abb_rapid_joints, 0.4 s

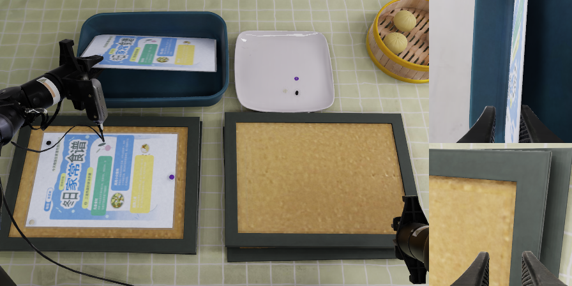R joints -15 55 -26 -1 45 74, 180 -350 90, 34 -9 -94, -94 -7 -33, 20. L joints 8 111 -69 83 -35 10, 517 254 128, 76 -45 -47, -54 -4 -84, 14. Camera 3 -7 866, 41 1 -91, 2 -100 0
T_ROB_R: MoveAbsJ [-15.4,54.5,-26.3,-1.5,44.9,73.6], vmax, fine, tool0;
T_ROB_R: g_MoveTo 20.5;
T_ROB_L: MoveAbsJ [7.8,110.9,-69.0,83.5,-35.3,10.2], vmax, fine, tool0;
T_ROB_L: g_MoveTo 14.1;

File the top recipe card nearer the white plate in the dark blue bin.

T_ROB_R: g_MoveTo 20.2;
T_ROB_L: MoveAbsJ [6.8,111.3,-66.1,82.3,-33.5,13.1], vmax, fine, tool0;
T_ROB_L: g_MoveTo 30.1;
